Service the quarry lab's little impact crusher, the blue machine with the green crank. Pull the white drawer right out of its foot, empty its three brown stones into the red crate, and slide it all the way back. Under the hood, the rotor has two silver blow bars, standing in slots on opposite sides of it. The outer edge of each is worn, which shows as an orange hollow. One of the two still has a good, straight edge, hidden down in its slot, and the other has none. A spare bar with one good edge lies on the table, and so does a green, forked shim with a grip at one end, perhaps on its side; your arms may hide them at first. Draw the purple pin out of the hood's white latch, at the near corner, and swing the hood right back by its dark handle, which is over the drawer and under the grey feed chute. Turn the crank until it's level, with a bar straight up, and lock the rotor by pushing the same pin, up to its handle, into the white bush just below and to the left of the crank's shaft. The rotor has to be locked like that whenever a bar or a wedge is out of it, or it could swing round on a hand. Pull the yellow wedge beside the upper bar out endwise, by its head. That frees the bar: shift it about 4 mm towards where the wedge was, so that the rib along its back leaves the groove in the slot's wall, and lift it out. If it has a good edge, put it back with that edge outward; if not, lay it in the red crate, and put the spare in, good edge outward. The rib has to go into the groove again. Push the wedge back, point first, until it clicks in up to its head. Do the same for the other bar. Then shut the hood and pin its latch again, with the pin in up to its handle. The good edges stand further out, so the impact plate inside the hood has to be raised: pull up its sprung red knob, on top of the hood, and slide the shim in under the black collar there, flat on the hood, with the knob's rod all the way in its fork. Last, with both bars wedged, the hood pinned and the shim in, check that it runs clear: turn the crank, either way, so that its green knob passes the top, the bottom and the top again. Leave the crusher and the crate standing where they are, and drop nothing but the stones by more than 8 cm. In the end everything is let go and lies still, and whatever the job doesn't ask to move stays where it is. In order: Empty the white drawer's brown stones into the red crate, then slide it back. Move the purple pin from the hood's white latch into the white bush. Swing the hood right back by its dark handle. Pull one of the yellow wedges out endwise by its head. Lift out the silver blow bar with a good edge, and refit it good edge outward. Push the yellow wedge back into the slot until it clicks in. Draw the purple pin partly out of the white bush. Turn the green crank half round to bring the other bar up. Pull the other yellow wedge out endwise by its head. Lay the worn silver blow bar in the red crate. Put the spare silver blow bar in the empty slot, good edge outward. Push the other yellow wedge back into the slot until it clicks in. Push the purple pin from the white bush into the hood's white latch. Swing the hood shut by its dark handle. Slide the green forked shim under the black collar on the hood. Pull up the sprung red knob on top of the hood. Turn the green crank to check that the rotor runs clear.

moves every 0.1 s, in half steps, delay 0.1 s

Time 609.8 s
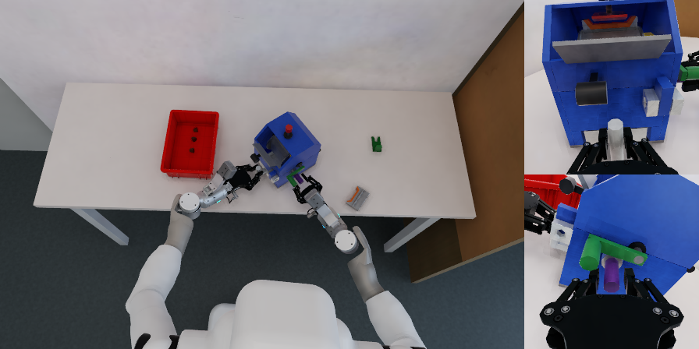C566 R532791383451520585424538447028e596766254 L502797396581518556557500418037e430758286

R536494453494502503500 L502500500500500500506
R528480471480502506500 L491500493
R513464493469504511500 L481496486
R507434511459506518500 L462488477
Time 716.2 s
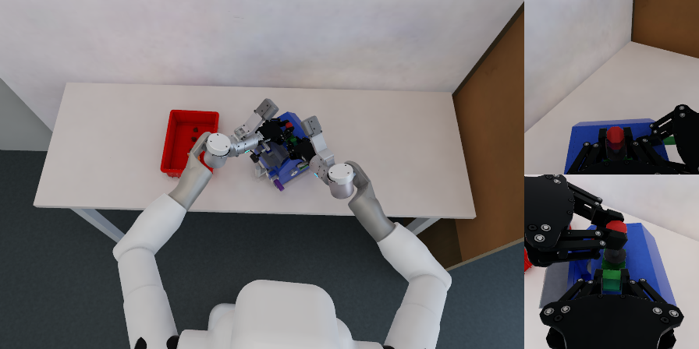C566 R524759403459554574413501451018e603741296 L524750411576538552557500418020e427733311

L500496500
L500496500
L500496500
L500496500
L500496500
L500496500
L500496500
L500496500
L500496500
L500496500
L500496500
L500504500
R500500502 L500514500
R500500502500500500514 L500512500502500500514
R500500502500500502513 L500510500500500500510
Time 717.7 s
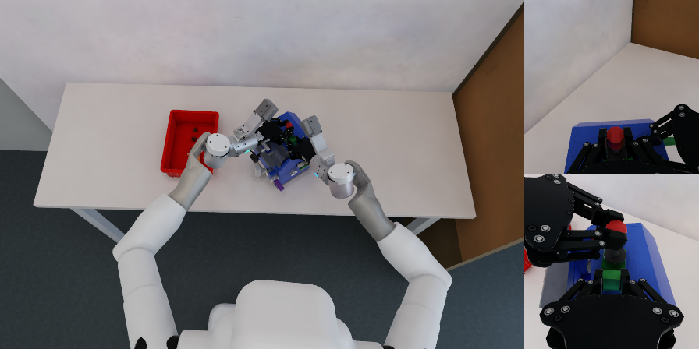C566 R524759403459554574413501451019e603740296 L524751411577537552556500417020e427733311

R500500502500500502510 L500510500500500502508
R502500500 L500512498
L500512498
L500512498
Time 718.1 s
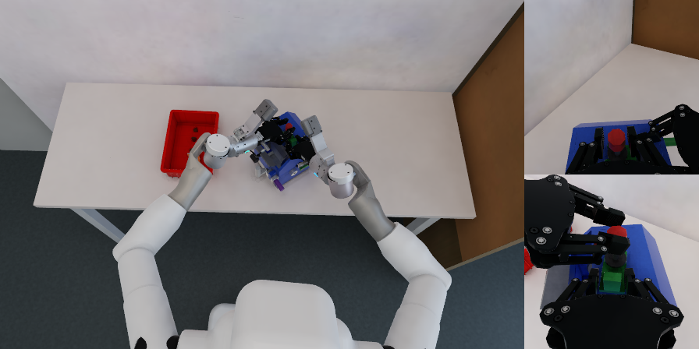C566 R524759403458553574413501451029e604741296 L524751411577537553556501417029e426733310

L500510498
R507494491 L489506491
R511488483 L481500486
R516482476 L455486472498498500540
R519478470 L438474459498498500540
R530474457 L436458459500500500530
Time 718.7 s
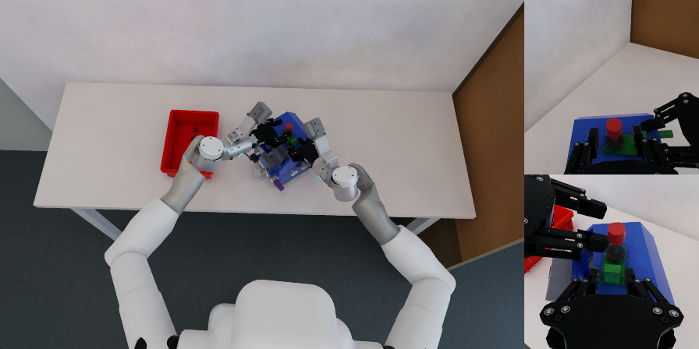C566 R527756398458553573413500450029e608740292 L517747406577537553557500418060e419732307

R539472446 L446446463500500500511
R562506446 L463456473
R578538451e574478425 L476472484
R585568462509498491500e573472417 L489492491
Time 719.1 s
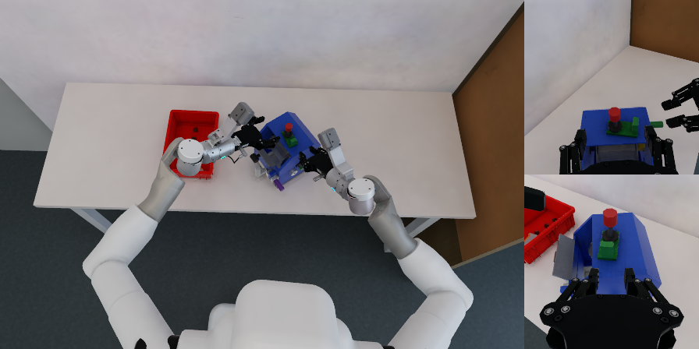C566 R538756388458552574413500451029e617739282 L509737400577537553556500417071e411730302

R578580471519494484500 L494502499
R557598483530488479500 L498508500
R544602498540486474500 L498508500
R528602504532488477500 L498508500
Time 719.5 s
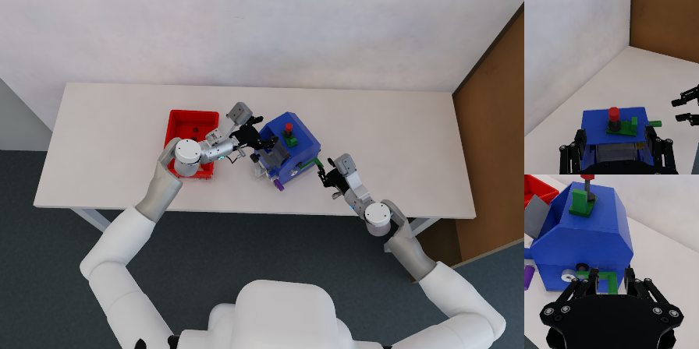C566 R550770387458538583419526448029e626736271 L508737400577536553557500417071e410730302

R519594510524490482500 L498508500
R503568516513496491500 L498506500
R495552514
R493520511
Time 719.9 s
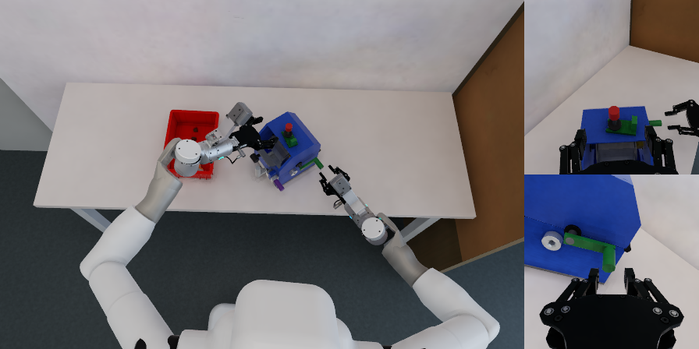C566 R552785389458532585423538448029e624740269 L508737400577537553557500418071e410730302

R498508504
hold
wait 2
R493498515
R484498525
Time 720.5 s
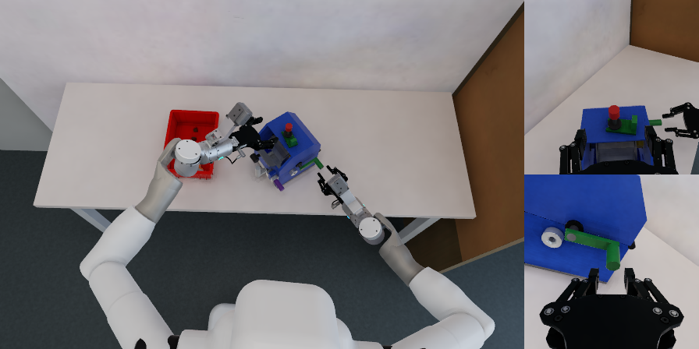C566 R551786390458532585423538448029e622741271 L508737400577537553557500418071e410730302

R479498530
R479498530
R490498519500498500471
R497500506500498500471
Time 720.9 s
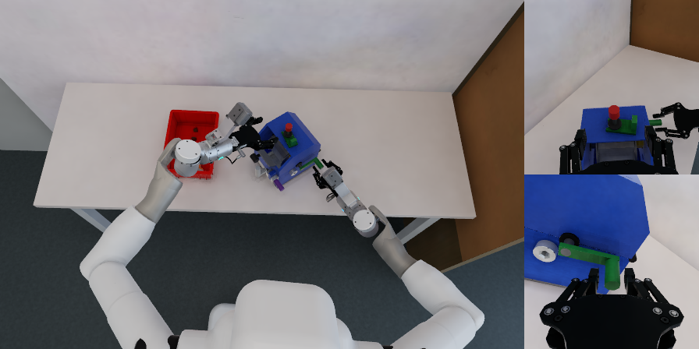C566 R547785396458531585423538448018e619743275 L508737400577537553557500418071e410730302

R502502502500500500483
R500502500500500500485
R500492500500500500484
R500482498500500500484
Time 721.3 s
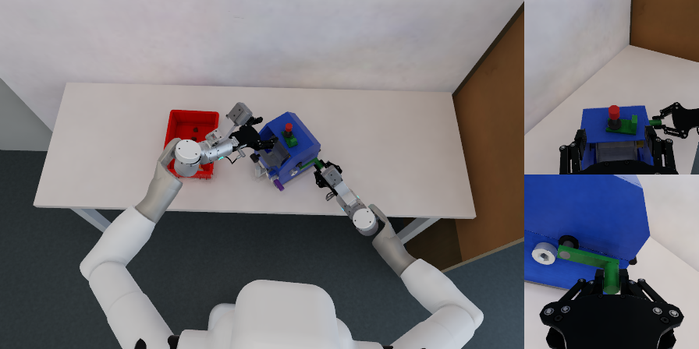C566 R547785396458531585423538448016e619743275 L508737400577537553557500418071e410730302

R491462493
R487450489
R474452482
R466456477
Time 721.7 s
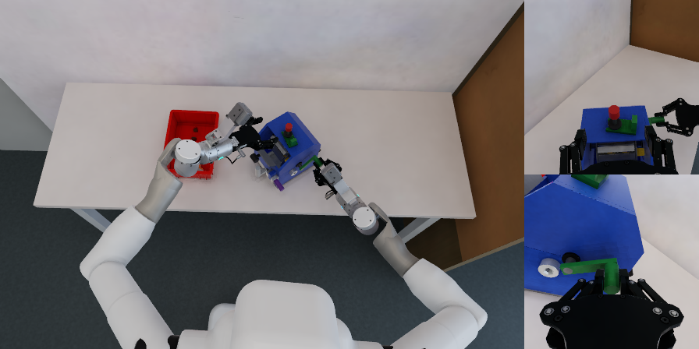C566 R544777394458531585423538448016e620742275 L508737400577537553557500418071e410730302

R457468470
R453478466
R451494464
R449506464
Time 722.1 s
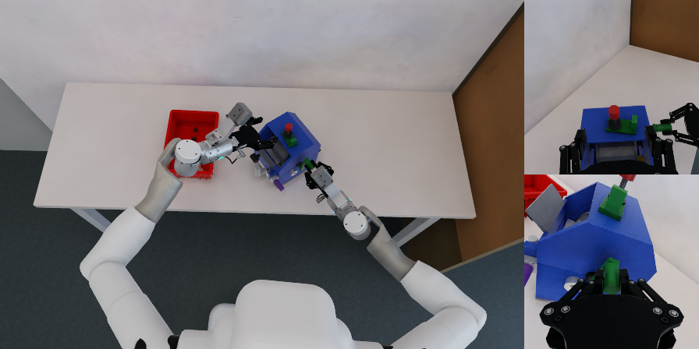C566 R536772388458531585423538448016e619743275 L508737400577537553557500418071e410730302

R453520466
R455532468
R461544473
R468554477
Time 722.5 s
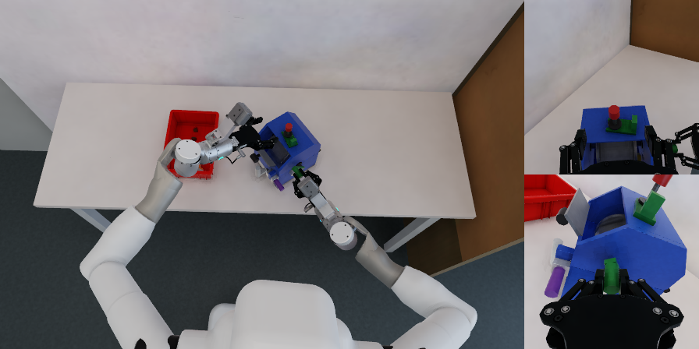C566 R527777382458531585423538448016e616747274 L508737400577537553557500418071e410730302

R481560486e477528488
R491562493e479526488
R504562500
R513560507
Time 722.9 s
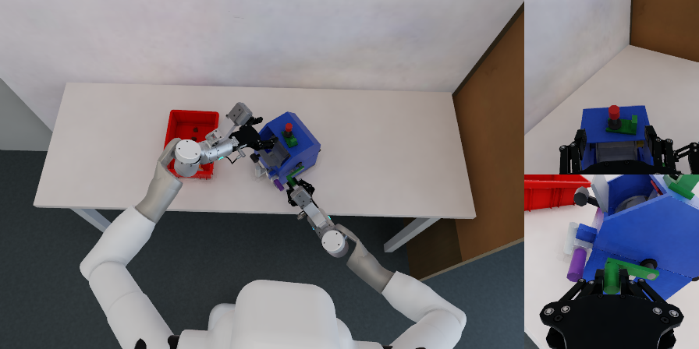C566 R525789381457531585423538448016e612751273 L508737400577537553557500418071e410730302

R524556516
R532550521
R540538527
R545530528
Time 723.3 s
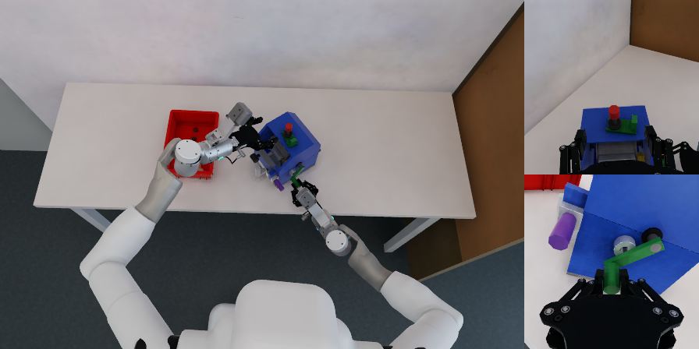C566 R532798385458531585423538448016e611752273 L508737400577537553557500418071e410730302

R547516530
R549506532
R549490532
R549480532
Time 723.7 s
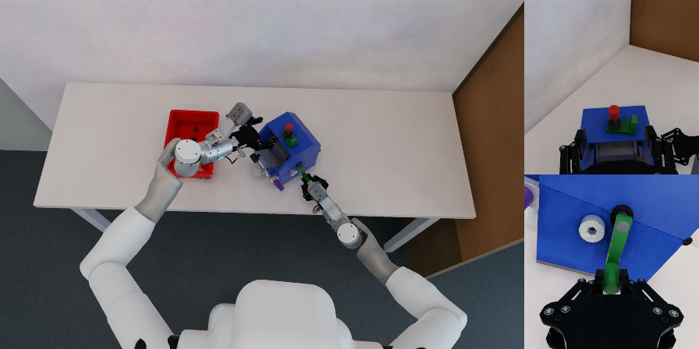C566 R540798391457531585423537448016e613749274 L508737400577537553557500418071e410730302

R543466528
R538456525
R528446518
R519440512
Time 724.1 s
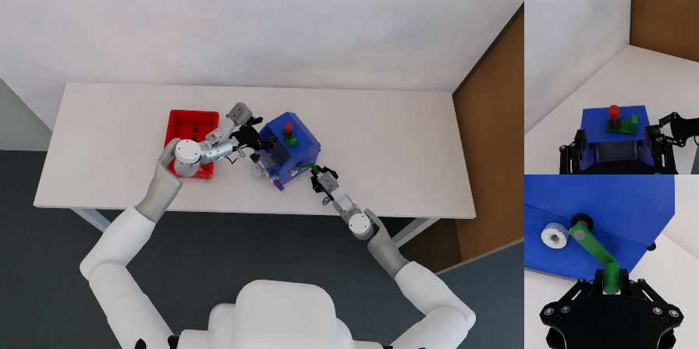C566 R547790395457531585424537447016e617746275 L508737400577537553557500418071e410730302

R504438502
R493438495
R481444486
R472450480e503502492
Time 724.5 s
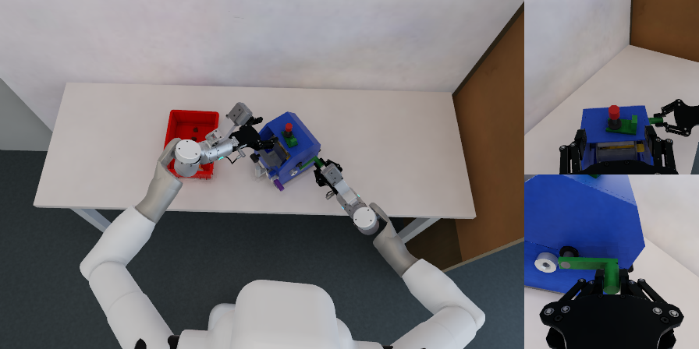C566 R546779395458531585423538448016e619743274 L508737400577537553557500418071e410730302

R463460473e497508492
R457468470
R453486468
R453498466
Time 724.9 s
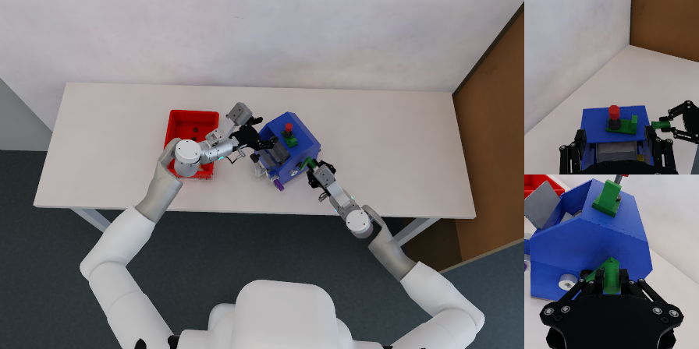C566 R538772389458531585423538448016e619744274 L508737400577537553557500418071e410730302

R463506473
R472510480
R487508491
R493506495
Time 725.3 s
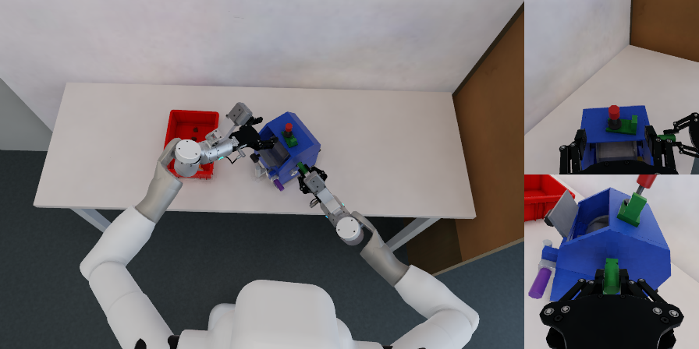C566 R532773386458531585423538448016e618746273 L508737400577537553557500418071e410730302

R498504498
R500504498
R500504498
R498504498
R500504498
R500504498
R498504498
R500504498
R500504498
R500504498
R500504498
R500504498498500498515
R500504498498500498515
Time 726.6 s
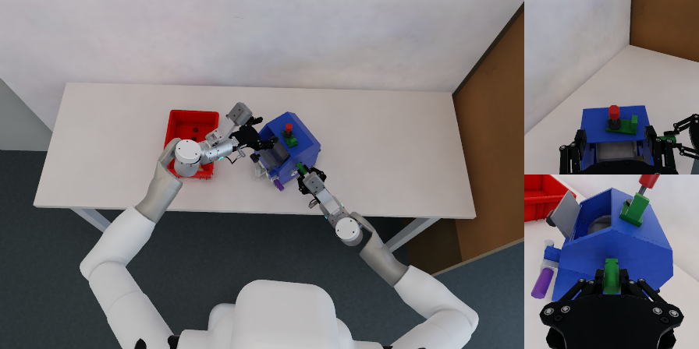C566 R532773385458531585423538448017e617746273 L508737400577537553557500418071e410730302

R500502498500500500512
hold
R509498485
R520498472
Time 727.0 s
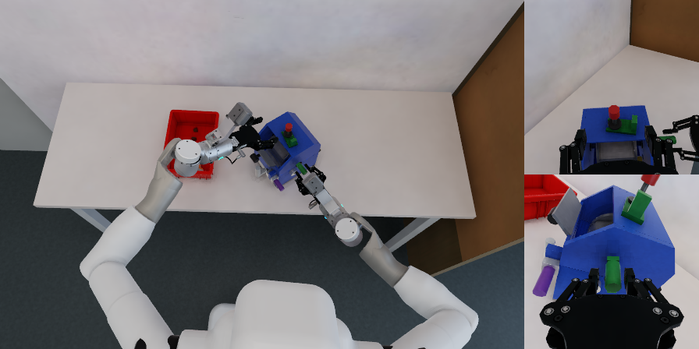C566 R533774384458532585424538448029e619744271 L508737400577537553557500418071e410730302

R539488446500500500540
R554474425500500500540
R545472438500500500531
R526478458500500500512
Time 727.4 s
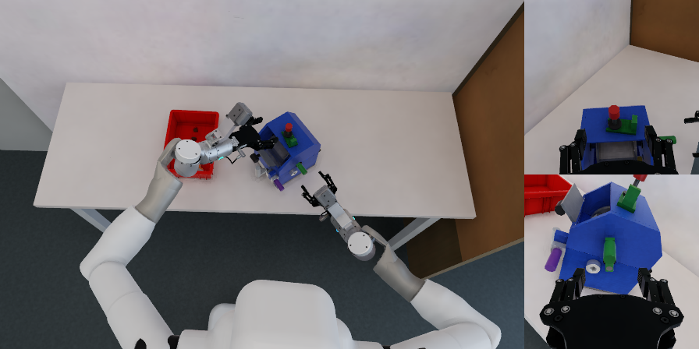C566 R541770372458532585424538448068e626739264 L508737400577537553557500418071e410730302

R512486479
R503494494
hold
hold
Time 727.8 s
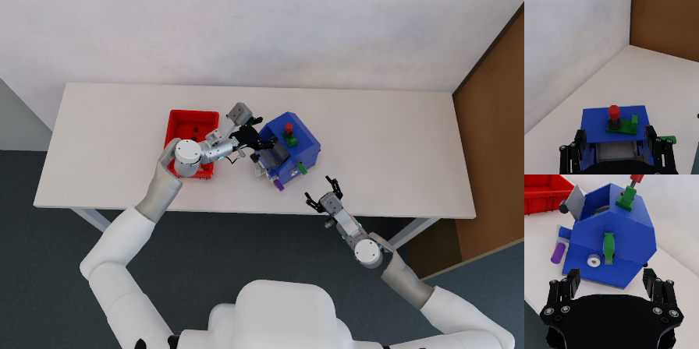C566 R543769370458532585424538448071e629735260 L508737400577537553557500418071e410730302

hold
hold
hold
hold
